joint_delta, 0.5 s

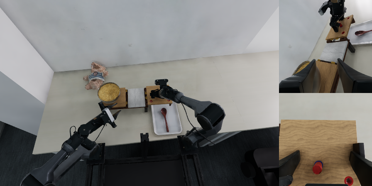R joints 34 83 -50 -27 39 55, 307 -166 148, 48 -3 -88, -5 -100 1, 98. L joints -34 34 -15 -69 11 113, 181 124 249, 66 -68 -31, -69 -39 -61, 40. Camera -185 5 1000, 52 -2 -86, -9 -100 -3

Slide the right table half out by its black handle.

R482484502490488484501 L206757467403110567501
